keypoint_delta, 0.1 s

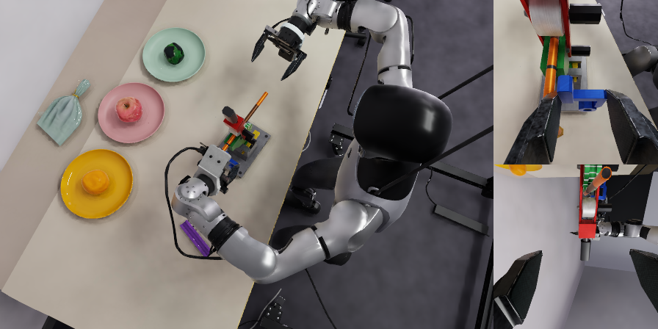R 54 756 477, -56 22 -80, 82 2 -57, 80. L -39 814 258, 47 59 66, 82 -3 -57, 38. Camera 972, 0 96 30, 100 0 0

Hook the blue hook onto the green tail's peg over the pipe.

R500500500496500502504500497 L500496503469497523531495481
